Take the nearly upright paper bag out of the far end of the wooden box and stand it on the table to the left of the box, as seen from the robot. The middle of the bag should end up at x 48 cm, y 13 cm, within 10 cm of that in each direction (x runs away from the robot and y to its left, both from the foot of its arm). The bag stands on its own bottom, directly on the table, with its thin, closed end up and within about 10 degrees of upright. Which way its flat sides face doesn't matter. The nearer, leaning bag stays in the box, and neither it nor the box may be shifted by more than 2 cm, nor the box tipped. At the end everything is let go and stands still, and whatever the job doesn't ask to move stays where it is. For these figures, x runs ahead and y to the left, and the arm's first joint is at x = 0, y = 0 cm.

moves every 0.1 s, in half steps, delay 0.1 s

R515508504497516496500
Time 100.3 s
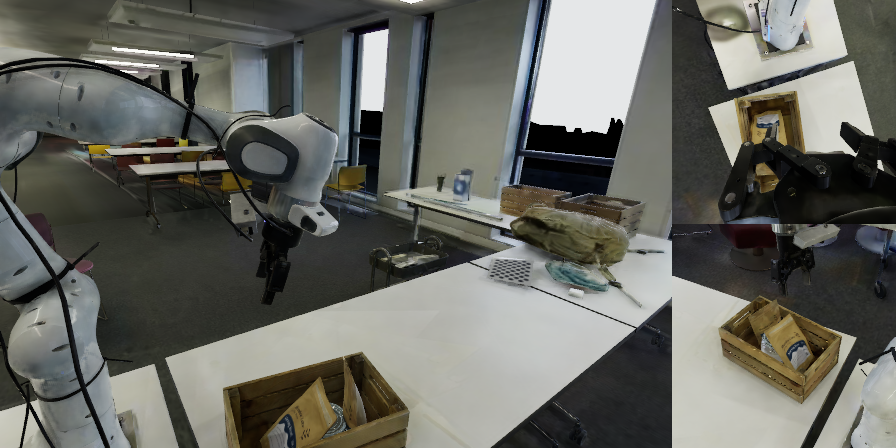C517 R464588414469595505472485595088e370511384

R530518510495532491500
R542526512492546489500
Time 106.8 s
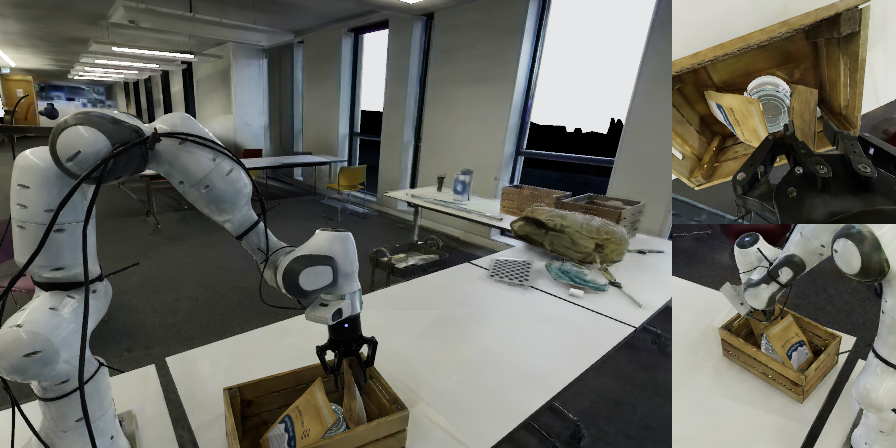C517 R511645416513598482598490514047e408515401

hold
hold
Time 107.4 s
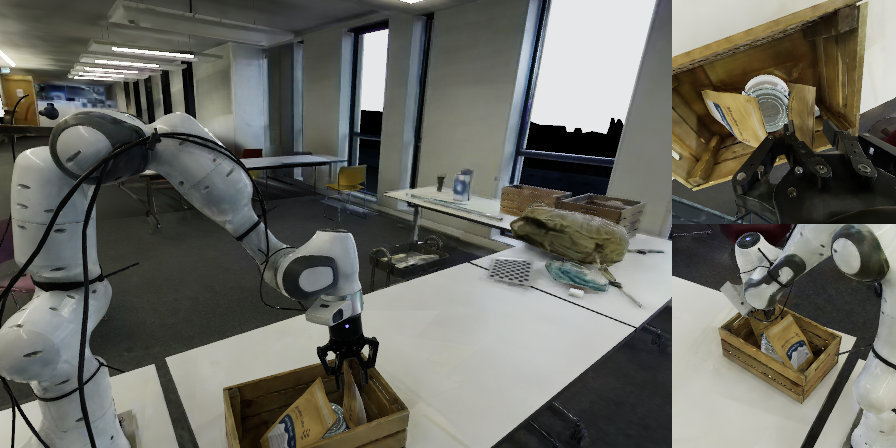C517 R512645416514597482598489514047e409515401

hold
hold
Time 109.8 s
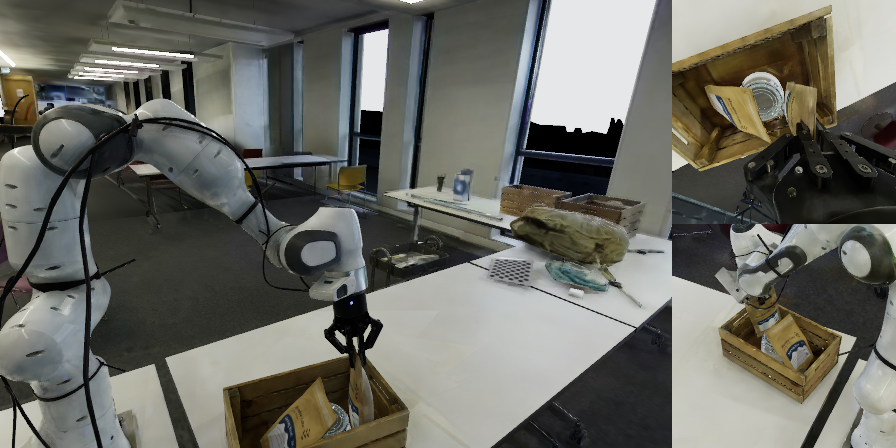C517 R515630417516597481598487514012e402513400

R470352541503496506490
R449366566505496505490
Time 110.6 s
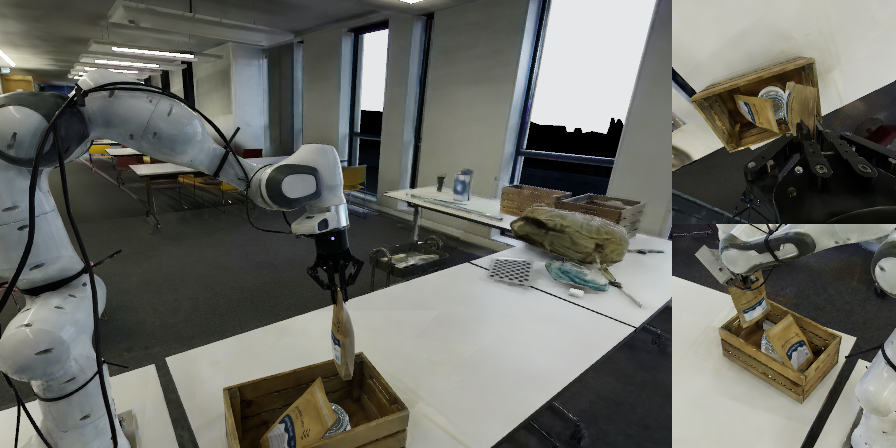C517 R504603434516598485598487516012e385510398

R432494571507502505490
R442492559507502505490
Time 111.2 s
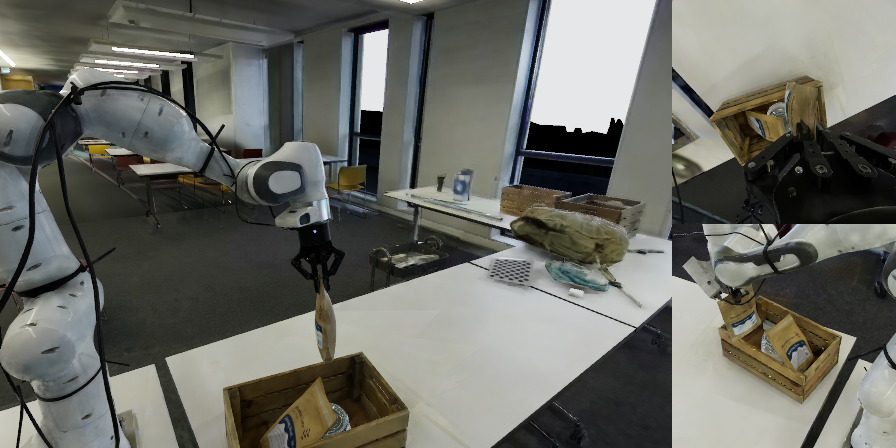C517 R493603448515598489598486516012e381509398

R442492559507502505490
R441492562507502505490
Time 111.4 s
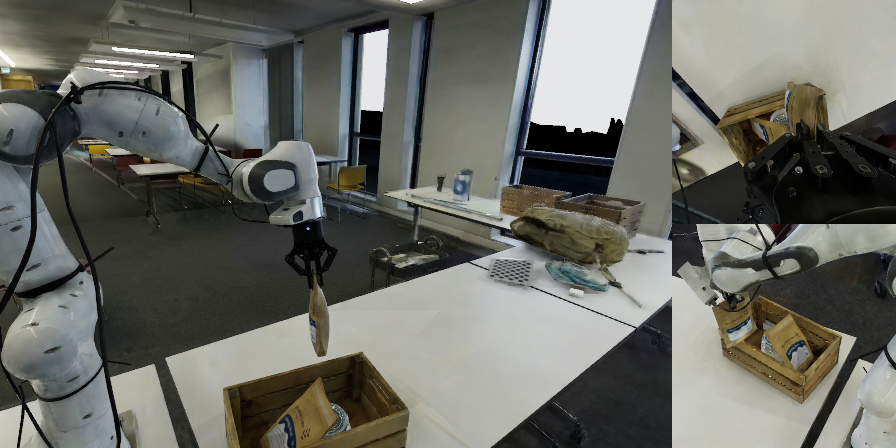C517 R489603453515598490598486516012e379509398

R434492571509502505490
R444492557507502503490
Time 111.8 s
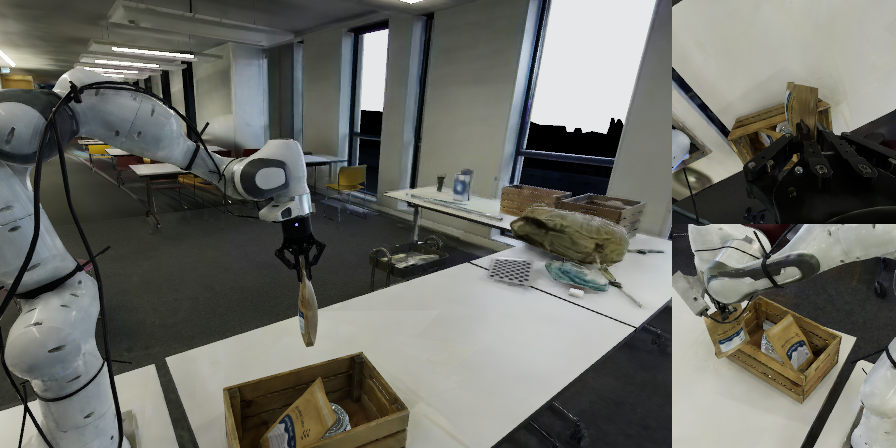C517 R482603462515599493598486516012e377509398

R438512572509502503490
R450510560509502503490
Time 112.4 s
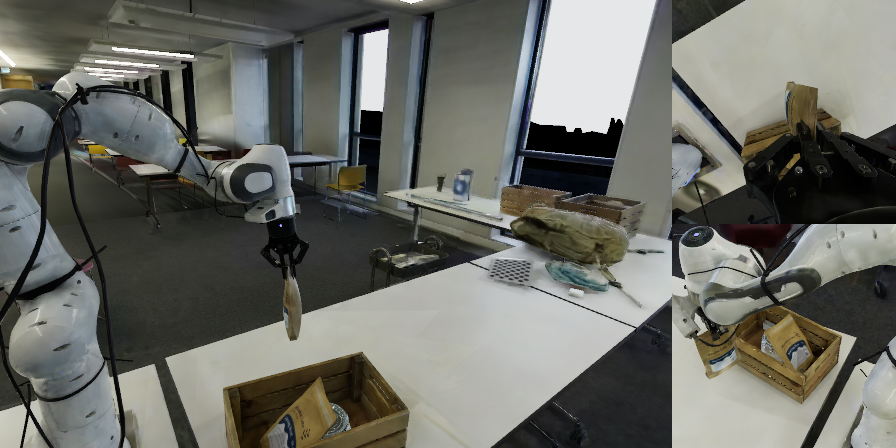C517 R471608474514599496598486515011e375510399

R469550551509500503490
R475562548509502503490
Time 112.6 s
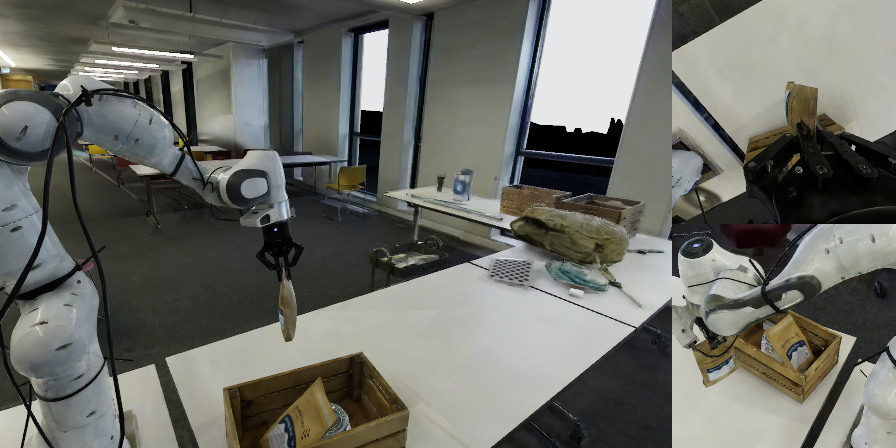C517 R467611477515599497598486516011e375510399

R473578551511502504490
R478564544509502505490
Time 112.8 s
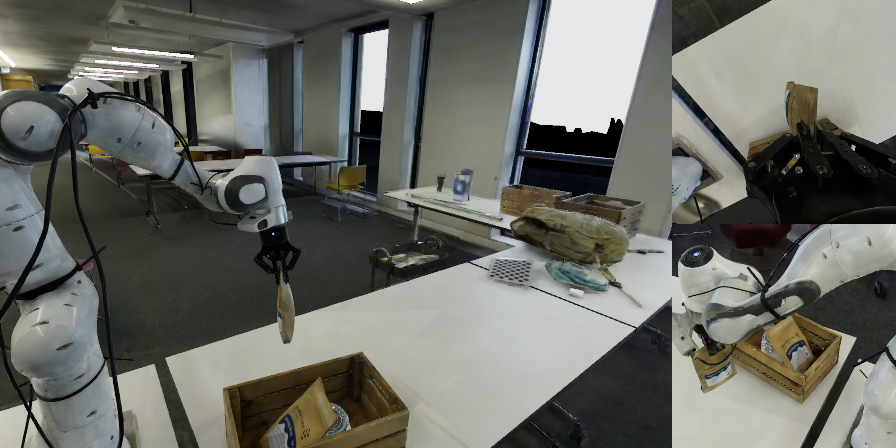C517 R466615480515599499598485516011e376510400

R483570537507502505490
R489574534505502503490
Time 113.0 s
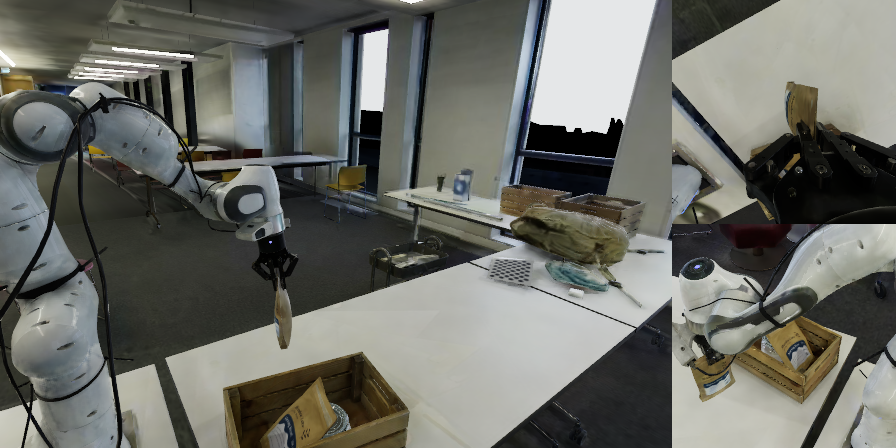C517 R464621482515599500598486516011e378510402

R489586532
R494572527
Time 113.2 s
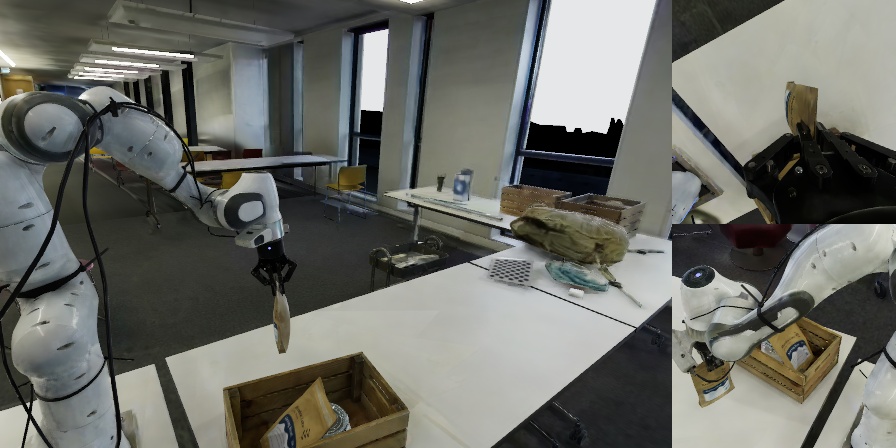C517 R462626483514599501598486515011e380510403

R497576523
R503574520
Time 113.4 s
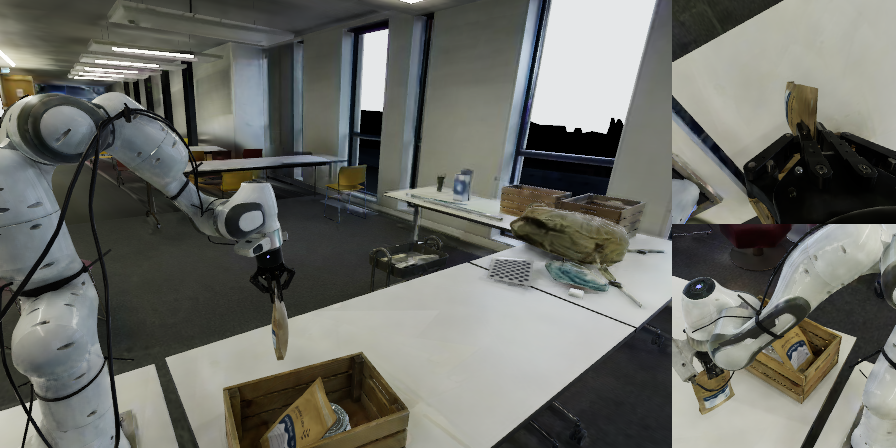C517 R461632484514599501598486515011e383510405

R505576519
R505566517
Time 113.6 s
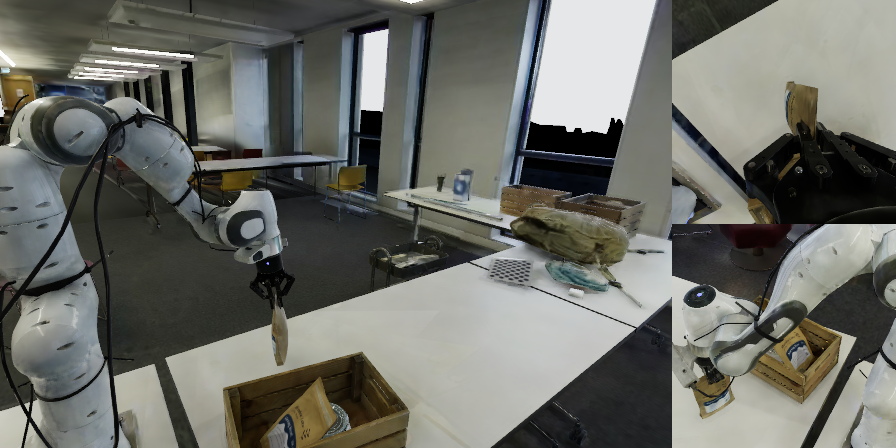C517 R461637485514599501598486515011e387511407

R505558517
R506546515
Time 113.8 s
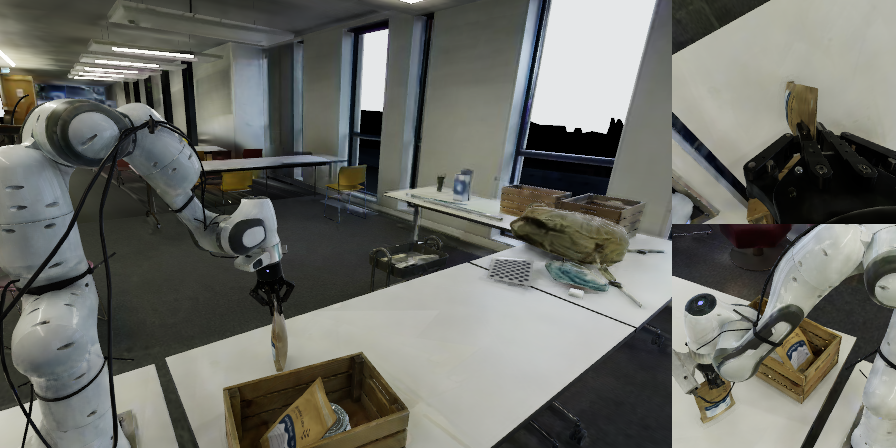C517 R461643485514599501598486516011e390511409

R508538513
R510532511
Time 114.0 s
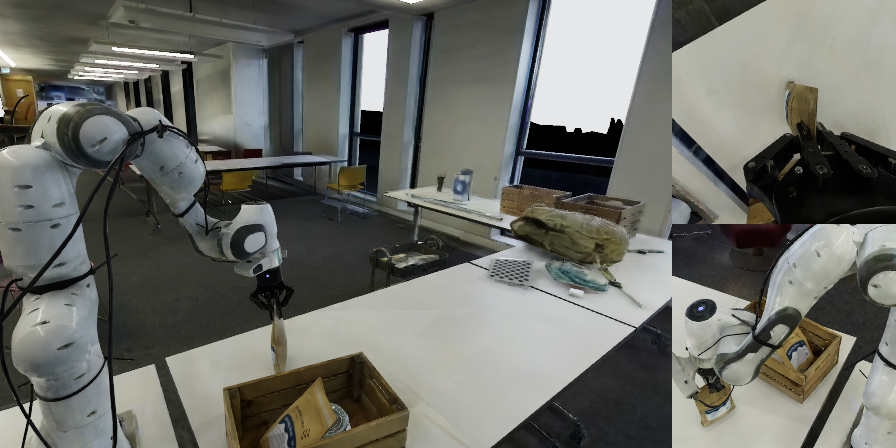C517 R460646485513599501598487516011e392512410

R512528510
R511524508
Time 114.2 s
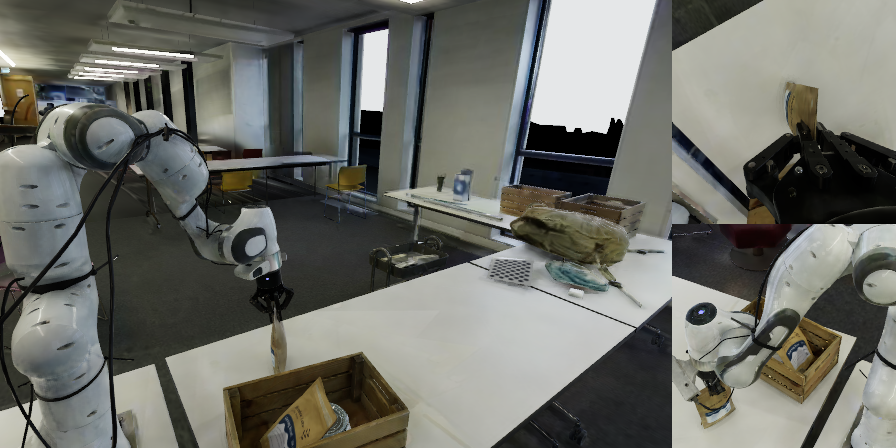C517 R460648486513599501598487516011e394513411

R513522508
R513522506
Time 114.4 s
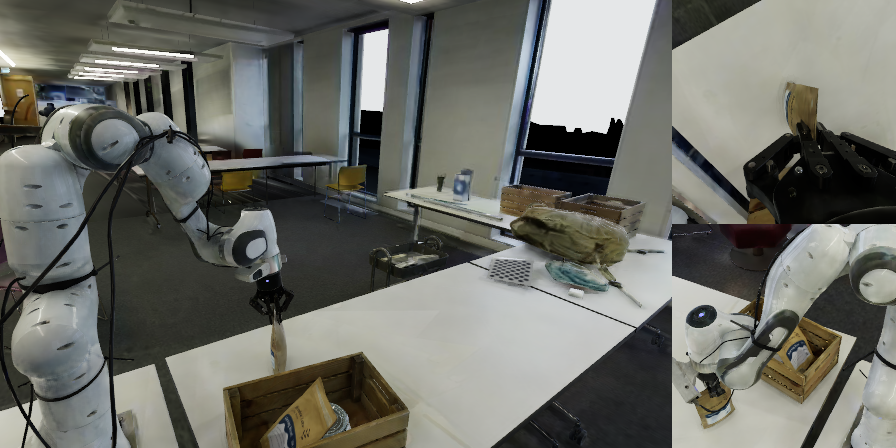C517 R460650486513599501598487516011e395513412

R513522506
R513516506
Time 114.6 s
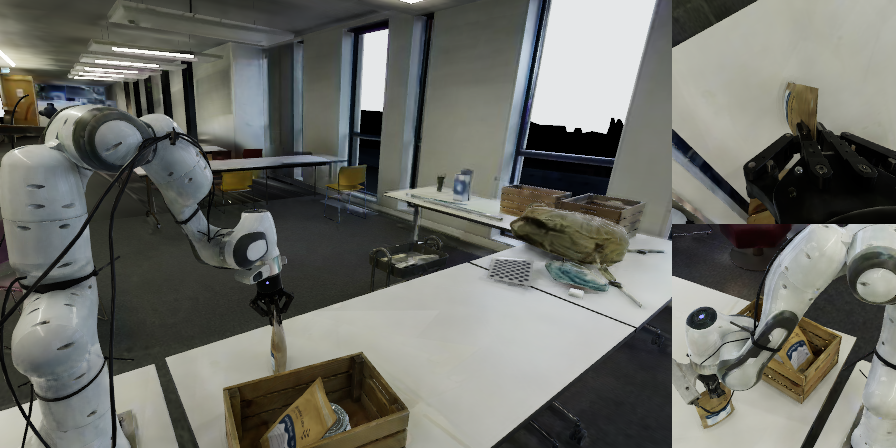C517 R460651486513599501598487516011e396513412

R513512506
R513506508
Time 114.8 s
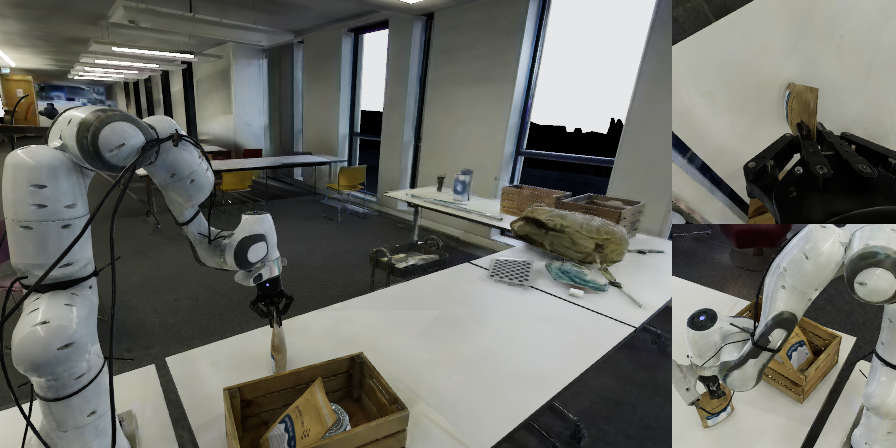C517 R460652486513599501598487516011e397514413

R513504508
R513502508
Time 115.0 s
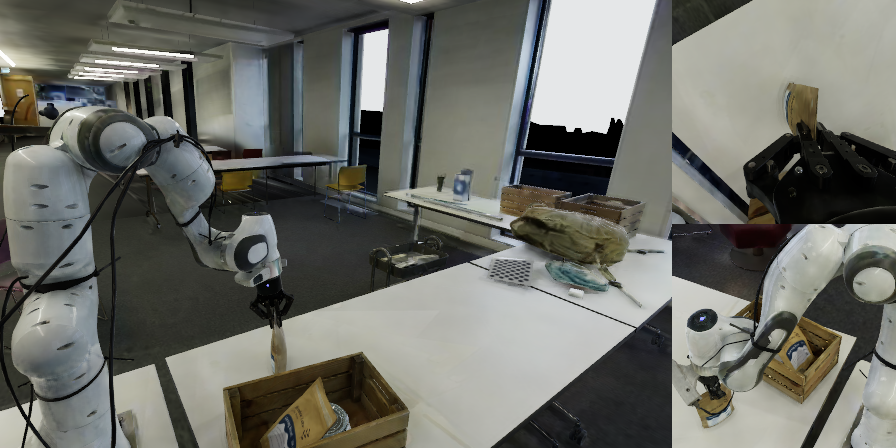C517 R460653486513599501598487516011e397514413

R511502508
R511502506
R509502507
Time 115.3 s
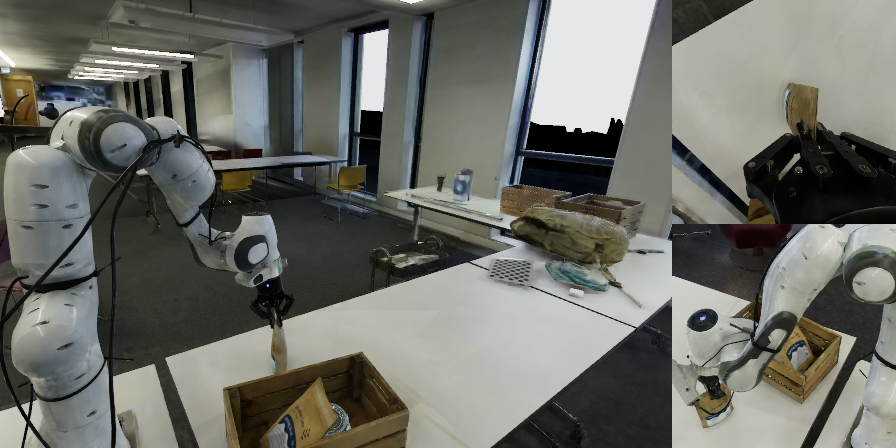C517 R460653486513599501598487515011e398514413

R507500507
R503500506
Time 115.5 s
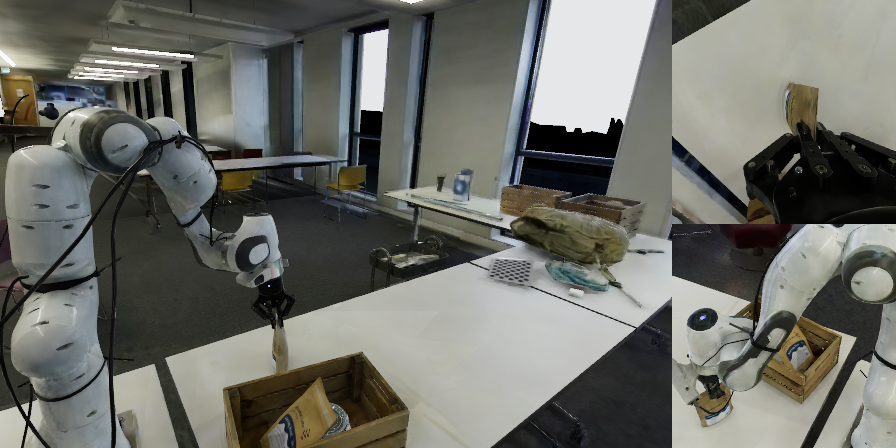C517 R461653486513599502598487515011e398514413

R501500504
hold
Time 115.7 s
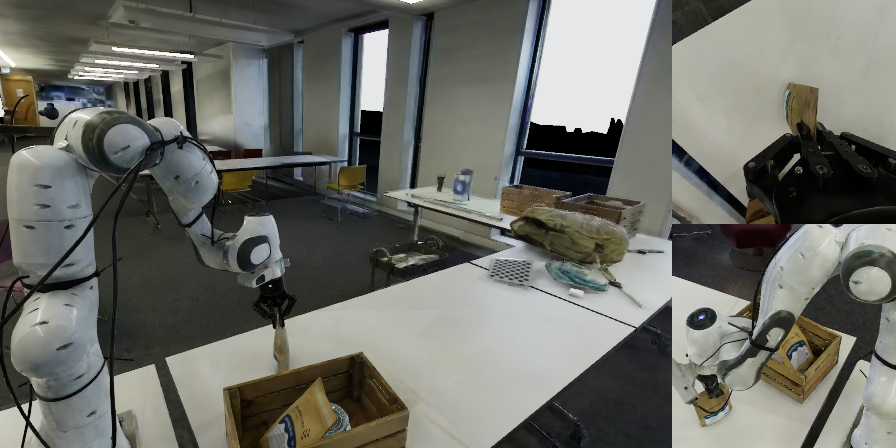C517 R462653487513599502598487515011e399514413

hold
hold
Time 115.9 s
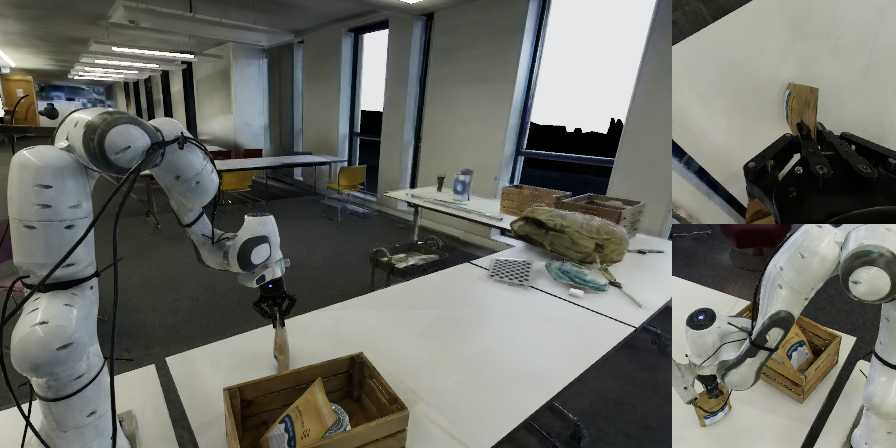C517 R462653487513599502598487515011e399514413

hold
hold
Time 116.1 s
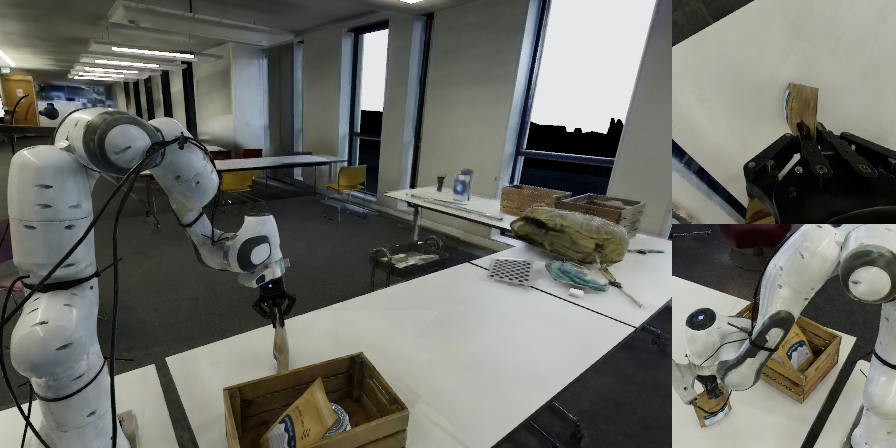C517 R462653487513599502598487515011e399514413

hold
R500500498
R498502498
R498502498500500500535
R498502498500500500535
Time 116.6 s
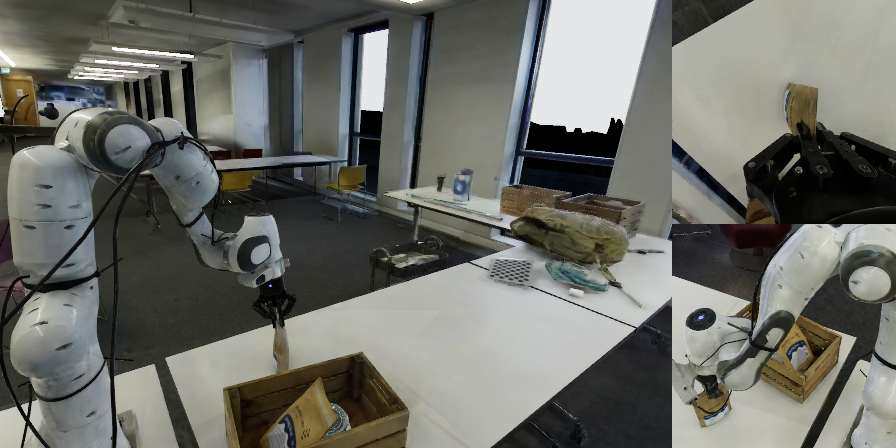C517 R462653487513599502598487515012e399514413

R498502498500500500533
R498502498500500500523
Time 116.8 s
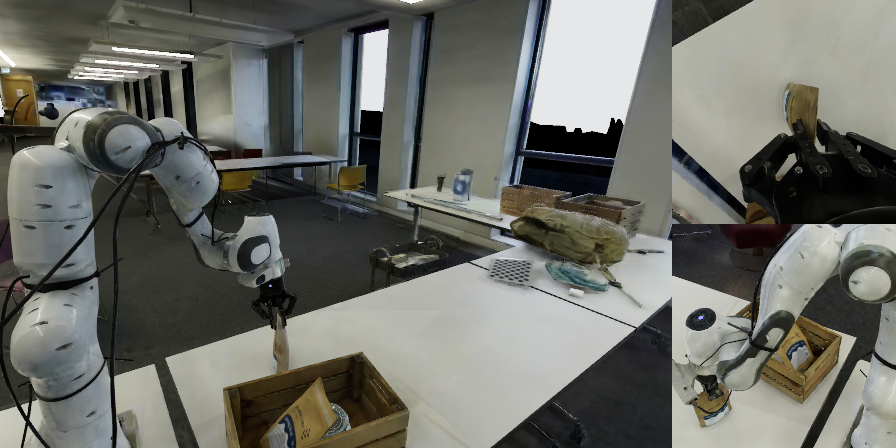C517 R462653487513599502598487515028e399514413

R498502498500500500513
hold
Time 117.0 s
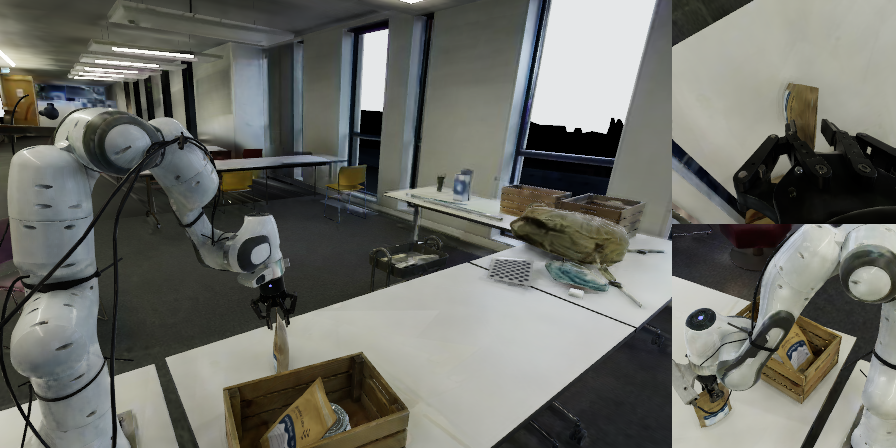C517 R462653487513599502598487515044e399514413

hold
hold
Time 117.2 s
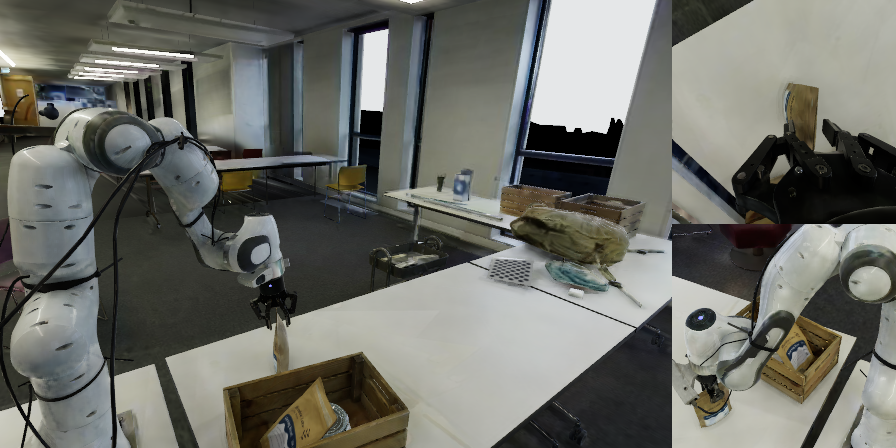C517 R462653487513599502598487515046e399514413

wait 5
R498484500500500500540
R496468501500500500540
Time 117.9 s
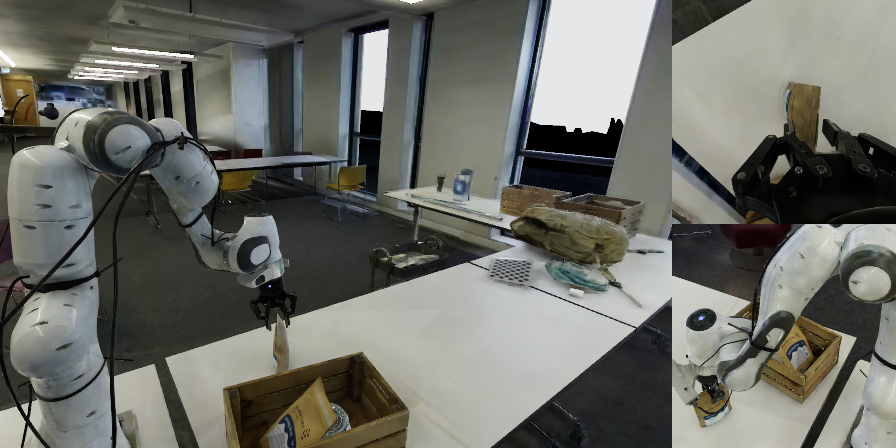C517 R461653486513599502598487515048e399514413

R492436499500500500539
R488406498500500500529
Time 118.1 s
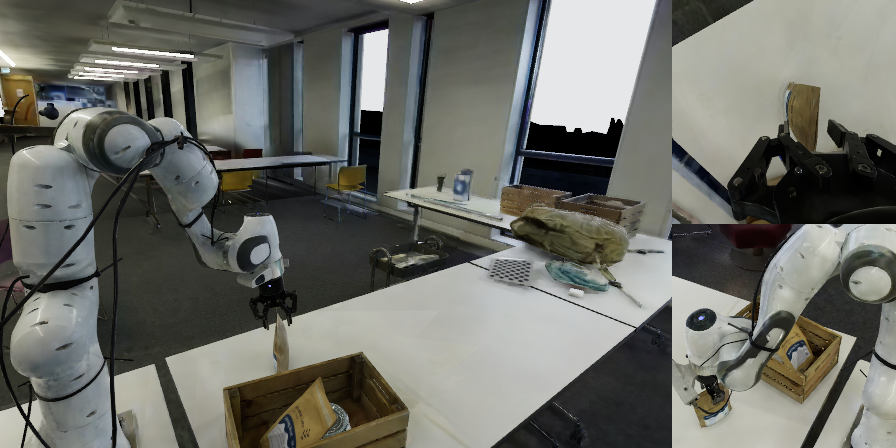C517 R461652487513599502598486514069e398514413

R483382493498500500520
R480370491498498500510
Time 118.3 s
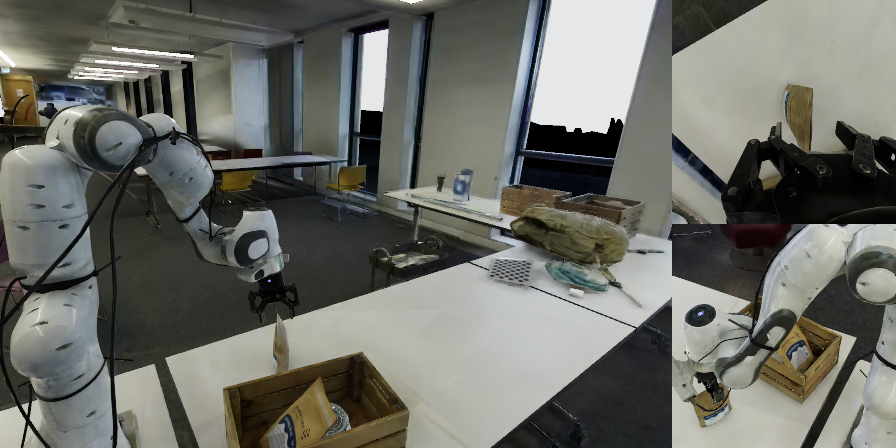C517 R461646487514599502598486513088e393512411

R478384489
R476402491
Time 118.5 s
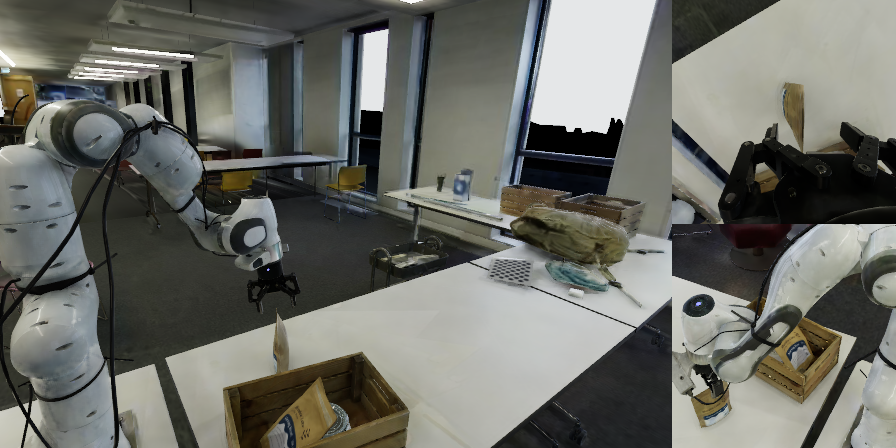C517 R461639487515599502598485513088e389511408

R477436493499496504500
R481462497499496506500
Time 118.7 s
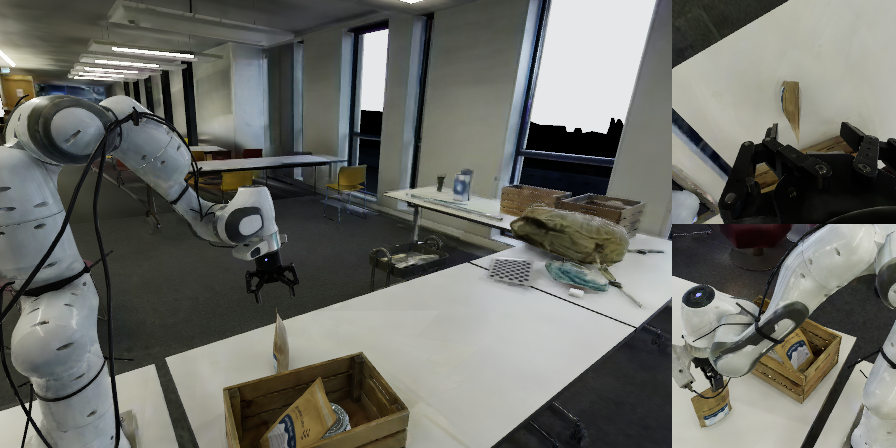C517 R460633487516599502598484513088e384510406

R484480498499496506500
R486488498499496506500
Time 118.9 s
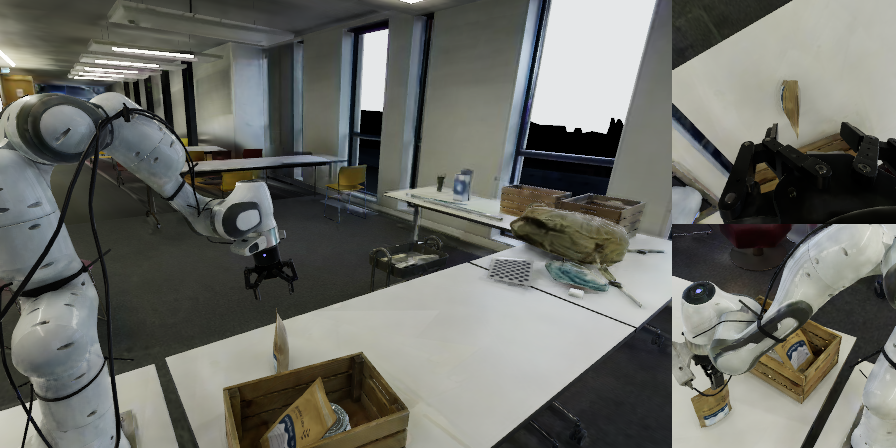C517 R460630486516599502598484513088e382510405

R486490500499496506500
R486490500499496506500
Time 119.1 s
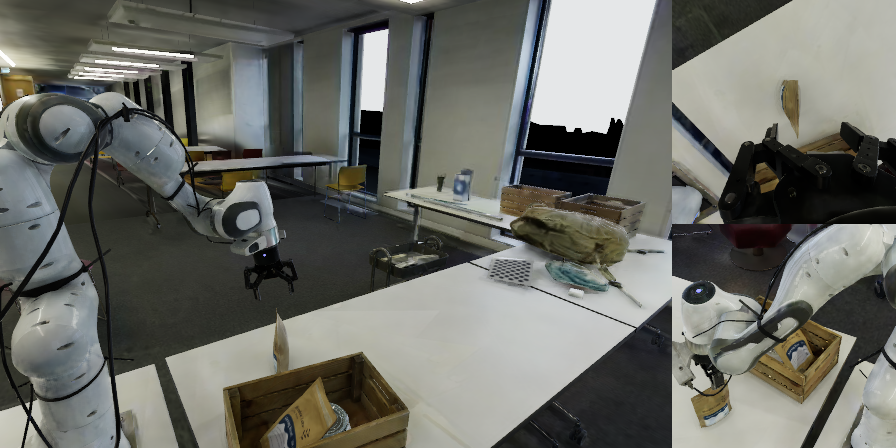C517 R460631486516599502598484513088e382510405

R490488500501496506500
R494488501
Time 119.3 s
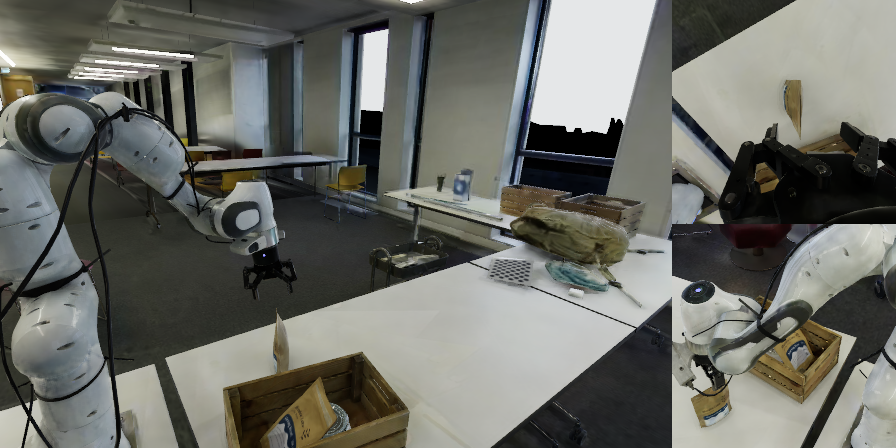C517 R459630486514599502598486514088e381510404

R500492500
R502496498
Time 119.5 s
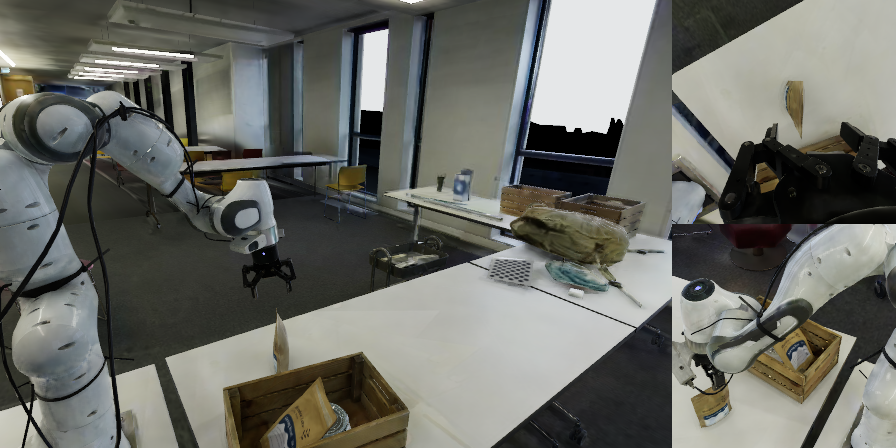C517 R458629486513599502598487515088e381510404

hold
hold
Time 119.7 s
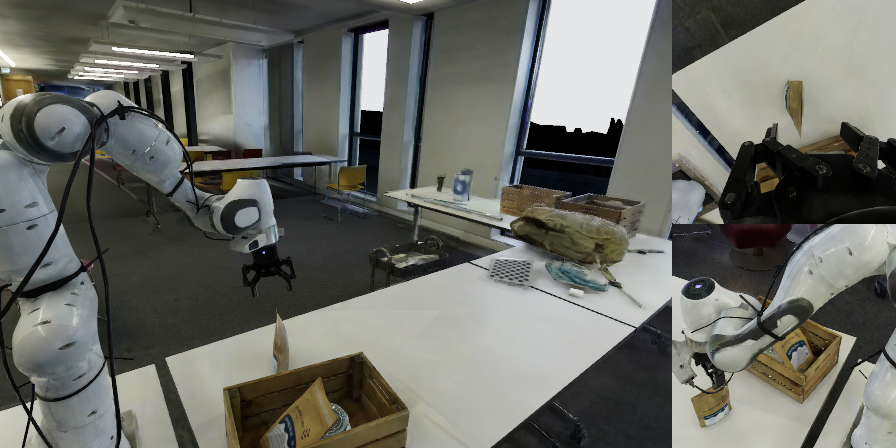C517 R458629486513599502598487515088e381510404

hold
hold
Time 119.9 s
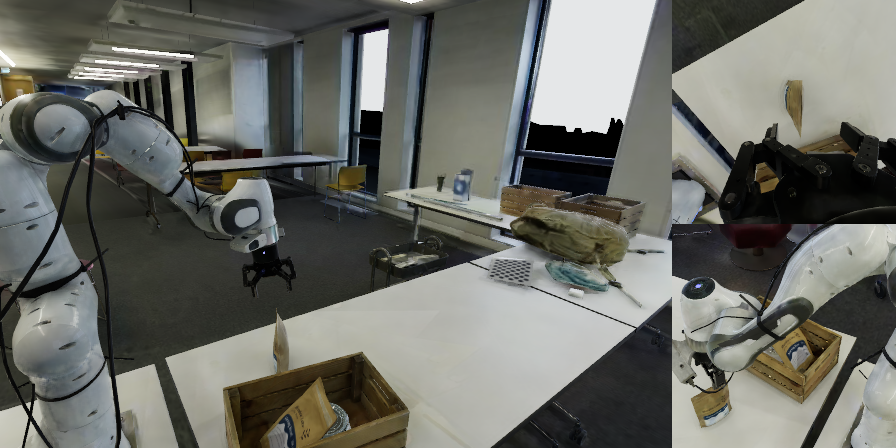C517 R458629486513599502598487515088e381510404

hold
hold
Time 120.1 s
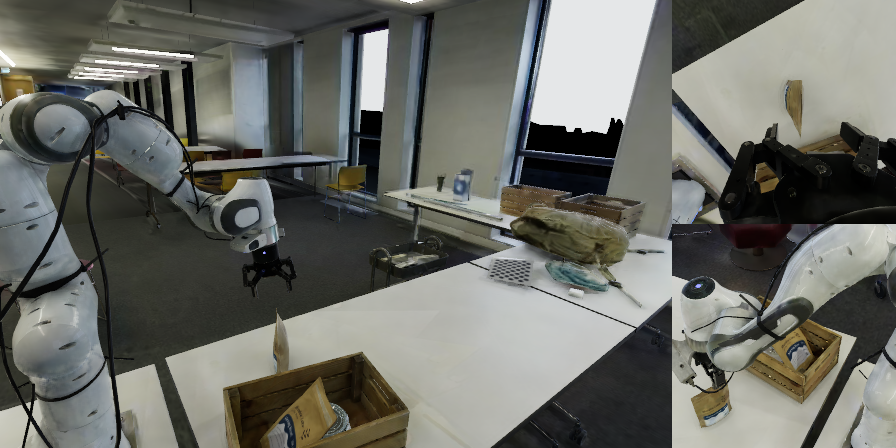C517 R458629486513599502598487515088e381510404

hold
hold
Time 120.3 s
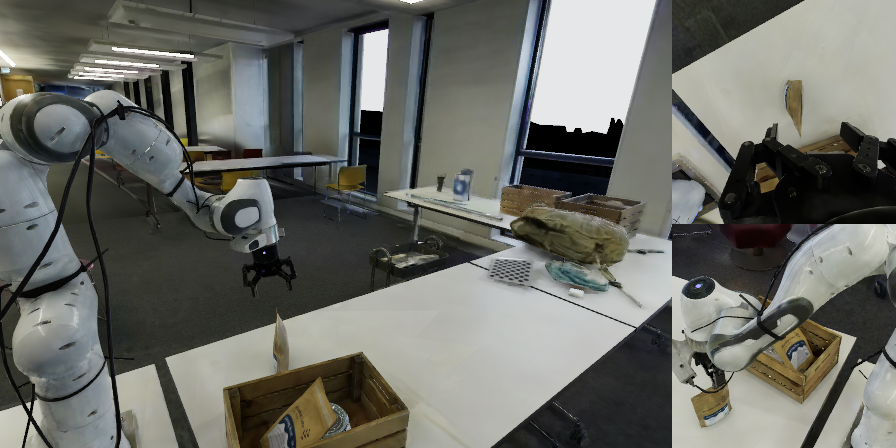C517 R458629486513599502598487515088e381510404

hold
hold
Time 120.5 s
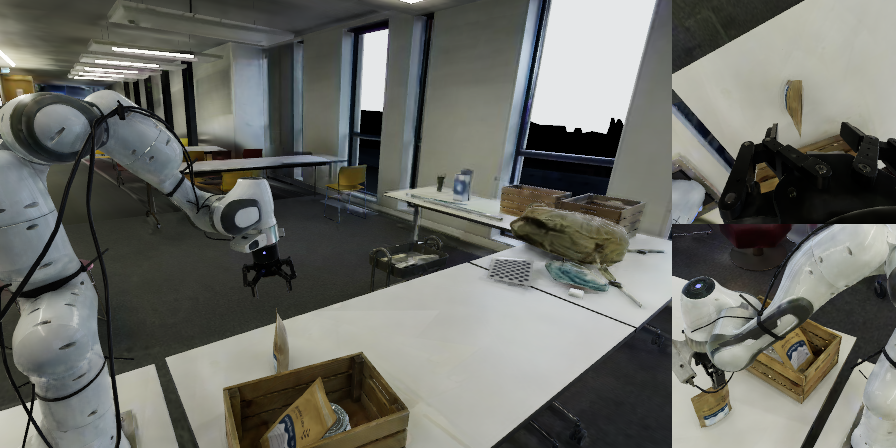C517 R458629486513599502598487515088e381510404

hold
hold
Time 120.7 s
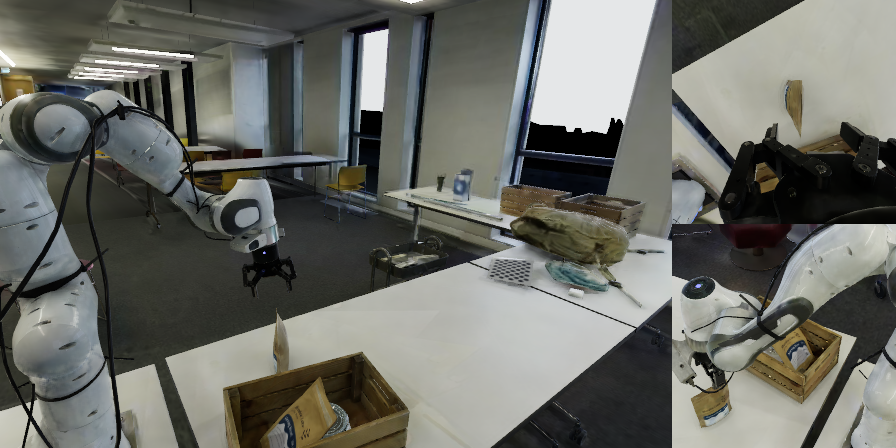C517 R458629486513599502598487515088e381510404

hold
hold
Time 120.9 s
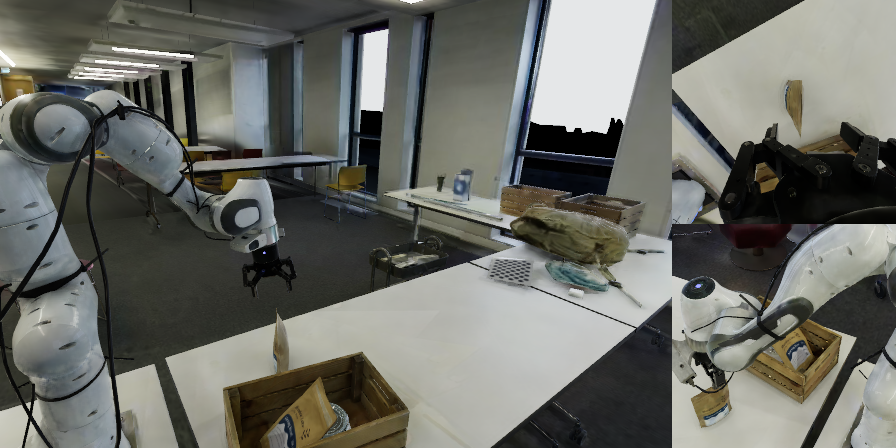C517 R458629486513599502598487515088e381510404

done
